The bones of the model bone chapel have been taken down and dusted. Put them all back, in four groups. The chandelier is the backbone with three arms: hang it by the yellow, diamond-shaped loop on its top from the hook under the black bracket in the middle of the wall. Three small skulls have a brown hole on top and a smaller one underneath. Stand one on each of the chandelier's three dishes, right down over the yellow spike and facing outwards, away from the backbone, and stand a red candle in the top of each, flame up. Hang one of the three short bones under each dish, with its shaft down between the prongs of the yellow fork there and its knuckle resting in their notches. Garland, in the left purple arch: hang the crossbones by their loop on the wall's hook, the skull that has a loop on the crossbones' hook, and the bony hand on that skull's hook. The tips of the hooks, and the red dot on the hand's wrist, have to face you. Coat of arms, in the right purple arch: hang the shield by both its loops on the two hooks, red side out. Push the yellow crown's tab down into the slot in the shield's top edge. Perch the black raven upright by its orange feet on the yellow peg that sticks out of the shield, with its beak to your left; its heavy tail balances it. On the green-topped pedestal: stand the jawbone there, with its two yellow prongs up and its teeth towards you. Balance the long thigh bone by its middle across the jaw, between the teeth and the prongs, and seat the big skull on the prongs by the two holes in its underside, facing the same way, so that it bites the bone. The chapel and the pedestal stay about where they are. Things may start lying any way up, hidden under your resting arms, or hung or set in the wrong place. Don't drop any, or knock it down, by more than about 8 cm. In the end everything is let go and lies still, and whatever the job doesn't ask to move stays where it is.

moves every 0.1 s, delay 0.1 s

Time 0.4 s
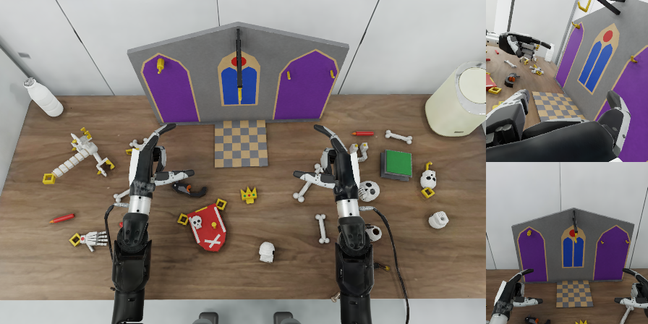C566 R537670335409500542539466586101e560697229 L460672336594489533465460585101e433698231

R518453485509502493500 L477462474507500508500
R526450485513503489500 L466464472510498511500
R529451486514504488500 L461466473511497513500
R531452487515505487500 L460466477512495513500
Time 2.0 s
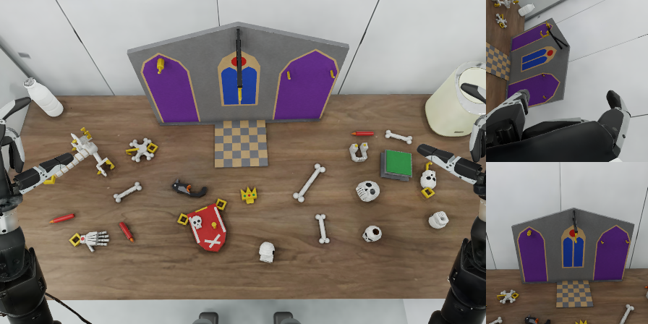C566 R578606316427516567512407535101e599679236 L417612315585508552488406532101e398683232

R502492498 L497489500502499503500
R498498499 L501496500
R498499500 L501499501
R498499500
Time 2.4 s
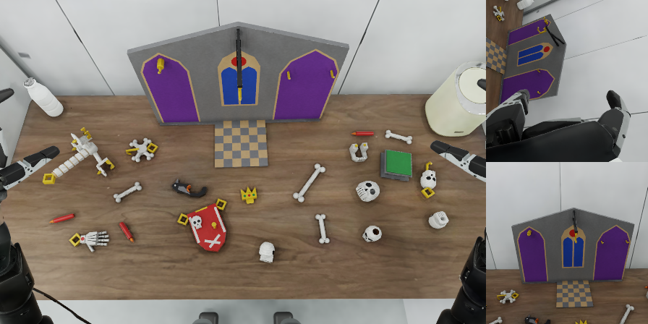C566 R579604315428516568510406533101e601677237 L415609315584508553490405530101e395681233

R497499500
R498499499
hold
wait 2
R491512498497497496460
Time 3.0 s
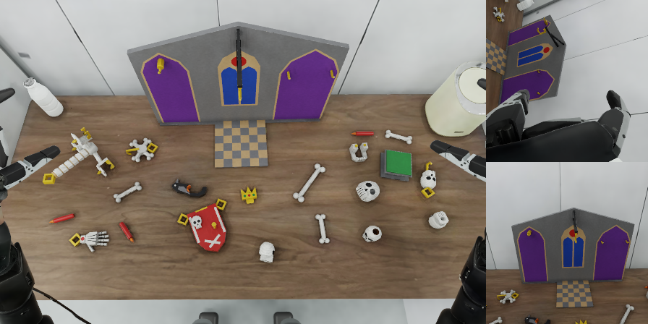C566 R579604315428516567511406533101e602677236 L416609315584509553491405530101e395681234

R482523495493494492460
R484519496494495493460
R482520496494495492470
R476522496493493491482
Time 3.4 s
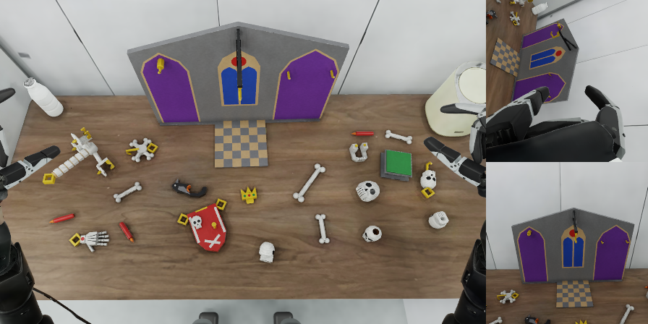C566 R573610314426526561501409540031e603676234 L416609315584509553491405530101e395681234

R474523496493492491500
R473523496493492491500
R471524496492492490500
R472522496493492490500
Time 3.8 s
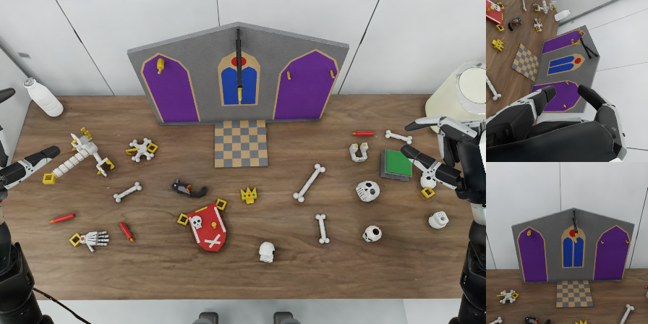C566 R563619314424542550485414549028e605675233 L416610315584509553491405530101e395681234

R472522497493492490500
R471523497493492490500
R472521497493492491500
R472521496493492491500
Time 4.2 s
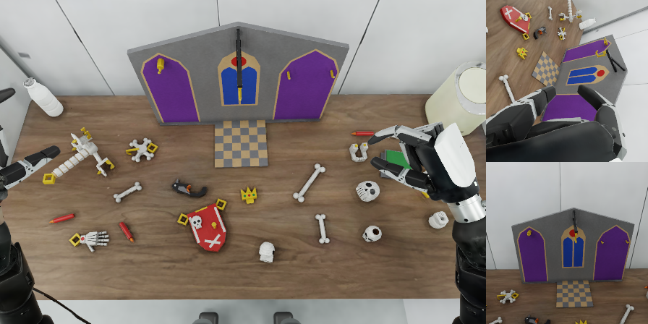C566 R553628313425555536470423556028e607673235 L416610315584509553491405530101e395681234

R470522496493492490500
R471520496494492491500
R470520496494492491500
R470521496494492490500
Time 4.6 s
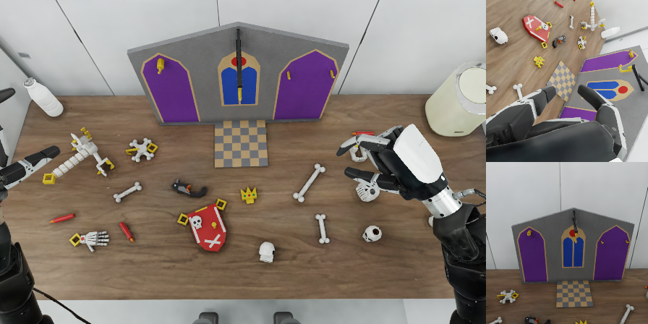C566 R542636312429567522456433559028e607671239 L416610315584509553491405530101e395681234

R471520496494492491500
R471520496494492491500
R471522496493492490500
R472520496493492491500
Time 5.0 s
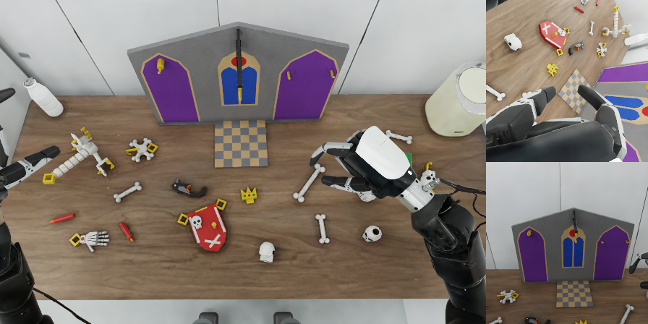C566 R532645310437577508442446561028e606669246 L416610315584509553491405530101e395681234

R472520496494492491500
R471522497494491490500
R473520497494492491500
R474520498493492491500
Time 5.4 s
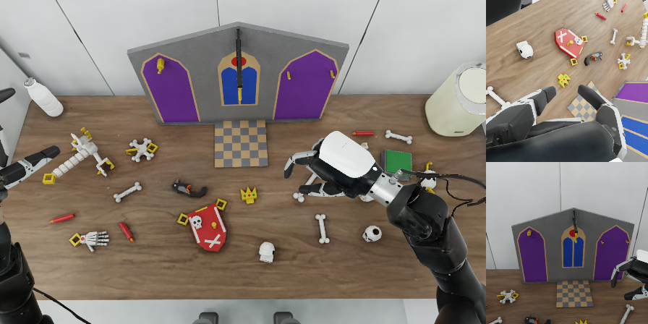C566 R521654308447584494429459558028e602667254 L416610315584509553491405530101e395681234

R472522498493492490500
R475520498494493491500
R474520498494493490500
R473523499493492489500e475497526
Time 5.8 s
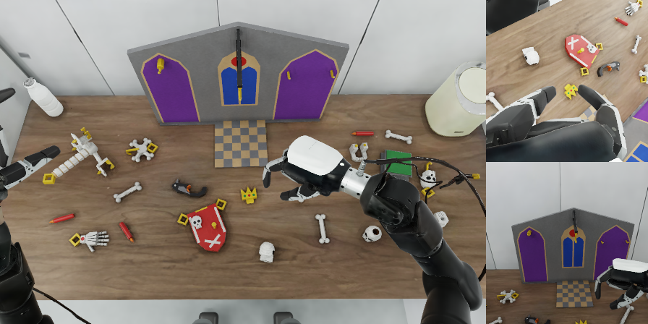C566 R513662307459589481420475554028e596665262 L416610315584509553491405530101e395681234

R475520499494493491500e476497523
R473520498494492492500
R472522498493491490500
R475521499494493490500
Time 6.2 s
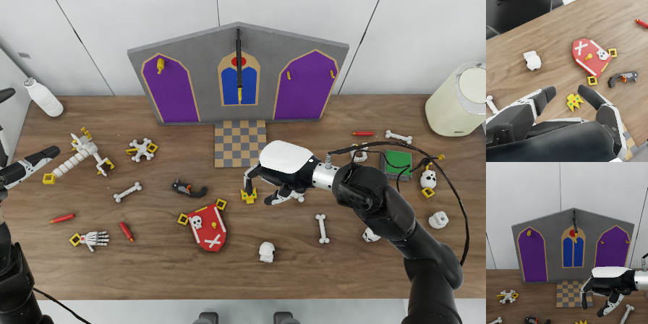C566 R503671306473591467412491547028e588664270 L416610315584509553491405530101e395681234

R473520499494492491500
R471522498494492490500e474485524
R473521498494492491500e477483523
R474519497494492492500
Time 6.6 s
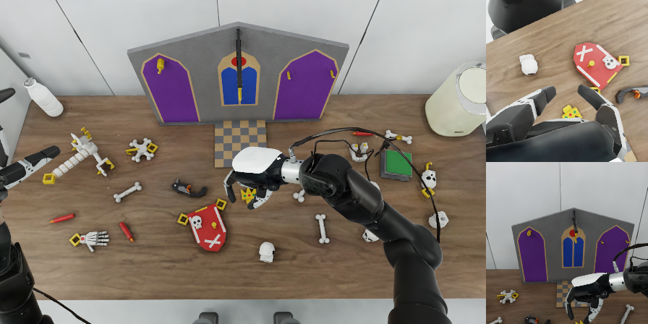C566 R494680305488590457408506539028e578660278 L416610315584509553491405530101e395681234

R476517499495493492500
R478516497495494493500
R481512496496495495500
R488507498497497497500e490487510
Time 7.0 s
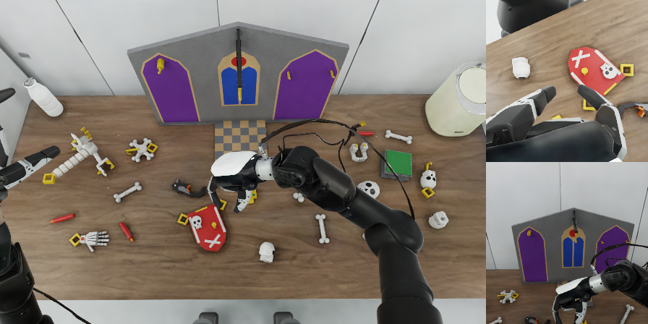C566 R486686305499587451407517532028e570657283 L416610315584509553491405530101e395681234

R490506498498497498500e493486509
R492507501500497497500
R493507501499498497500
R491505497498498498500
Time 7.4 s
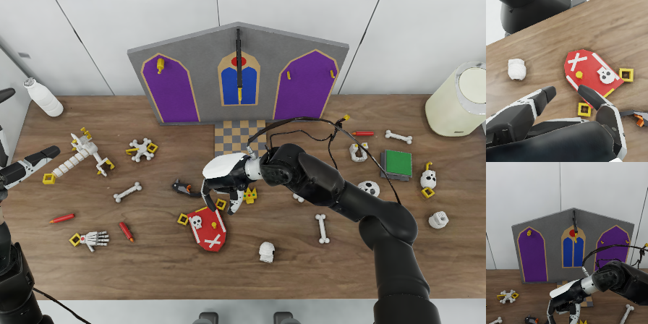C566 R483688304503586448406521528028e567654286 L416610315584509553491405530101e395681234

R491504497498498499500
R492505497498497499500e493491506
R492505497498497499500e493489506
R495504500
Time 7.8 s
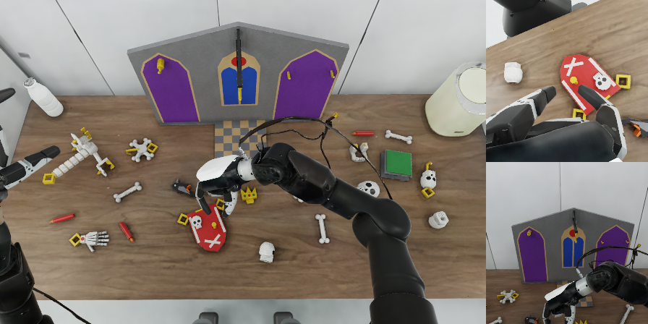C566 R481690303506583445406523525028e564653287 L416610315584509553491405530101e395681234

R497502501
R498500500
hold
hold
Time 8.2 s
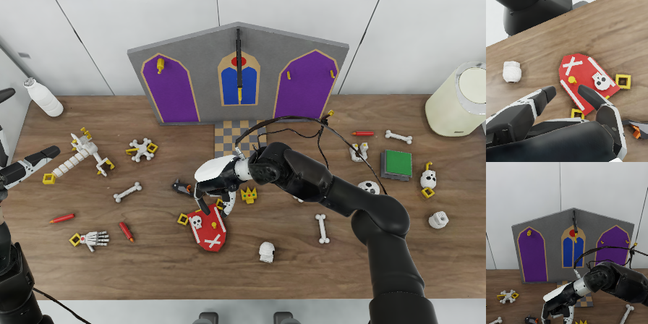C566 R480690303507584446406524525028e563651288 L416610315584509553491405530101e395681234

hold
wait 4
R499510496
R499518493
R499517492
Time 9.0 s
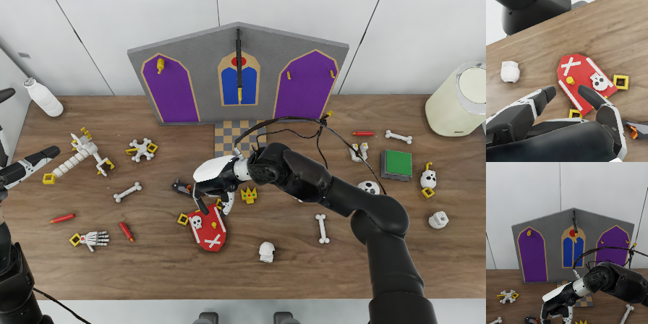C566 R479692303506584446406522524028e563652288 L416610315584509553491405530101e395681234

R501517492
R500514495
R500514496
R500512496
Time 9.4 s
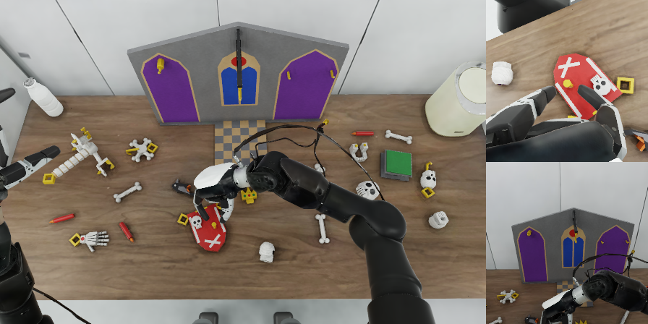C566 R479697301506584446406523524028e563655286 L416610315584509553491405530101e395681234

R500510497
R500510497
R500510497
R501510497
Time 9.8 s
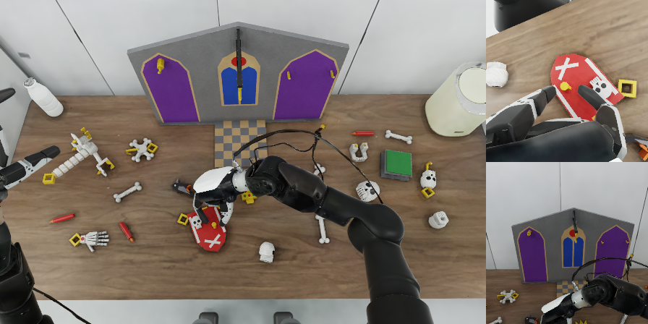C566 R478700300506584446406523524028e562657285 L416610315584509553491405530101e395681234

R501508498
R501506499
R501503500
R501502500
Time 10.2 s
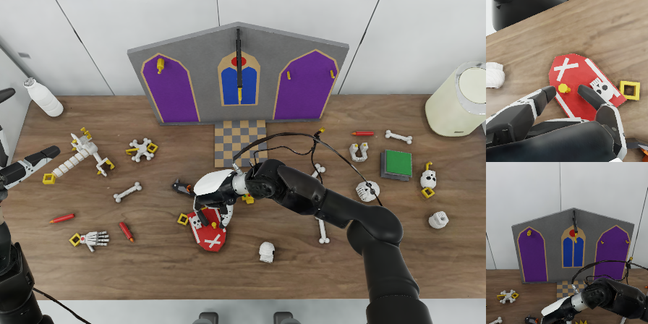C566 R478701299506584446406523524028e562658285 L416610315584509553491405530101e395681234

R501502500
R501502501
hold
hold
hold
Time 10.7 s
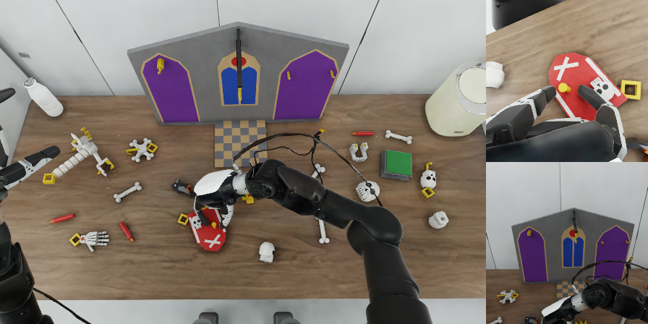C566 R479702299507584446406523524028e562658284 L416610315584509553491405530101e395681234

hold
R500500500500500499473
R500500500500500499473
hold
hold
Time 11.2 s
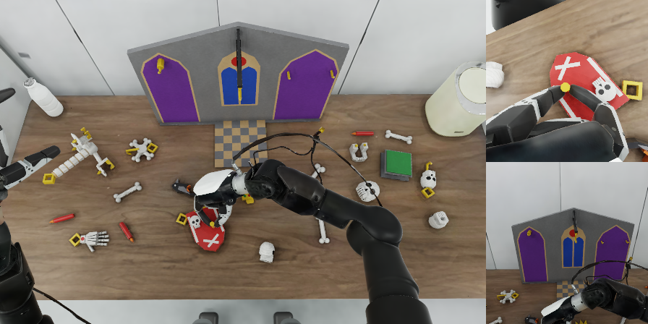C566 R478701299507584446406523524005e562658285 L416610315584509553491405530101e395681234

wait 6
R501487500
R501472501
R510468510507501502500
R517467521515502505500
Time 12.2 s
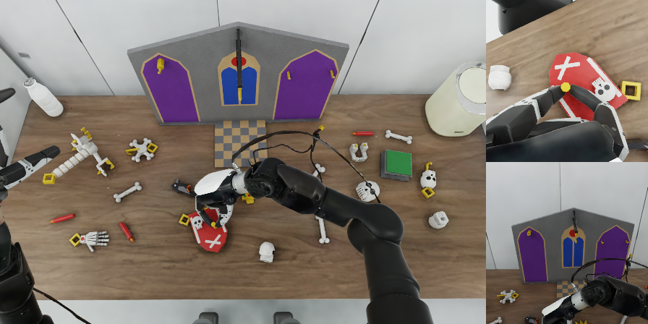C566 R480697299509584446407526525005e565655285 L416610315584509553491405530101e395681234

R524473526520503507500
R528480526520503507500
R518487515512501505500
R519490513511501504500
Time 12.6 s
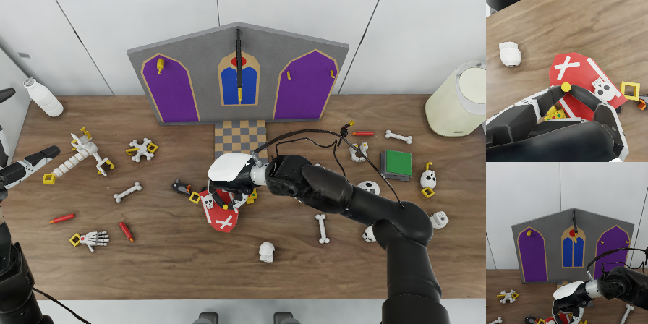C566 R490690309502595467407514534005e575652284 L416610315584509553491405530101e395681234

R520488518515502505500
R516489513511502505500
R519489515512502505500e521506487
R521488518516502505500e523508483
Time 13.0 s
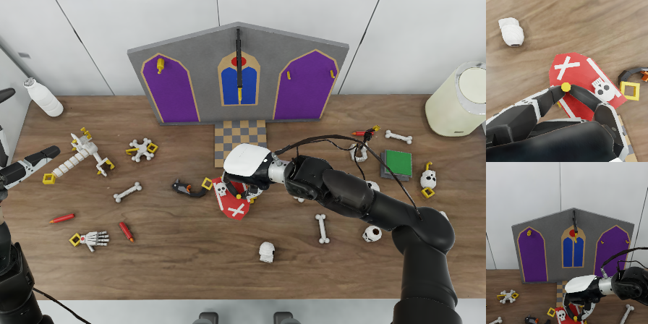C566 R496688315498599484407505538005e583652281 L416610315584509553491405530101e395681234

R515489512511502505500
R518490513511502505500
R521488518516502506500
R517490513511502504500
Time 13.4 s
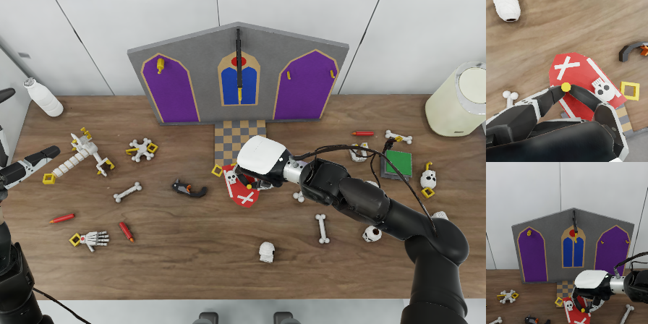C566 R504684322493600504409492540005e590654276 L416610315584509553491405530101e395681234

R520491513511502504500
R521487518516501505500
R517489513511501504500
R520491514511502503500
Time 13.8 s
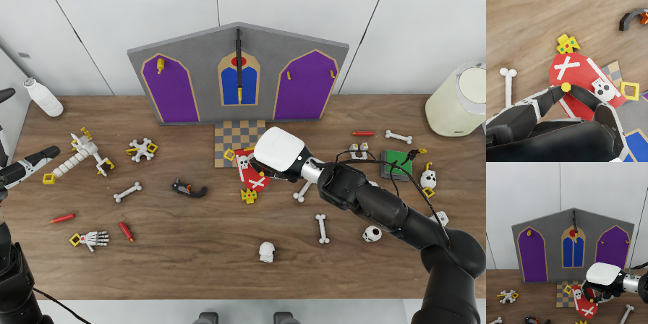C566 R512681328490598520411482542005e596654271 L416610315584509553491405530101e395681234

R521488518515502504500
R518490514511502504500
R521491515511502504500
R523489519516502504500
